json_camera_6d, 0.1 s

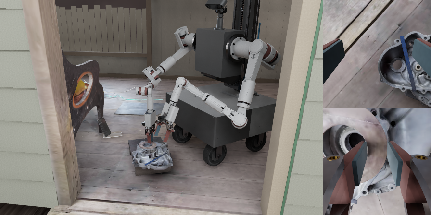R -69 204 1795, -1 94 34, 39 -31 86, 26. L -8 163 1507, -34 94 10, -57 -28 77, 77. Base. Camera 1000, 0 -94 -34
{"right": {"position": [-0.069, 0.204, 1.795], "rotation": [-0.920, -0.141, 0.366, 0.392, -0.314, 0.865], "gripper": 0.026}, "left": {"position": [-0.008, 0.163, 1.507], "rotation": [-0.751, -0.204, -0.628, -0.568, -0.284, 0.772], "gripper": 0.077}, "base": [0.000, 0.000, 0.000]}

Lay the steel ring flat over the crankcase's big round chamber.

{"right": {"position": [-0.069, 0.206, 1.793], "rotation": [-0.920, -0.140, 0.366, 0.392, -0.311, 0.866], "gripper": 0.011}, "left": {"position": [-0.009, 0.164, 1.507], "rotation": [-0.751, -0.204, -0.628, -0.568, -0.284, 0.772], "gripper": 0.078}, "base": [0.000, 0.000, 0.000]}
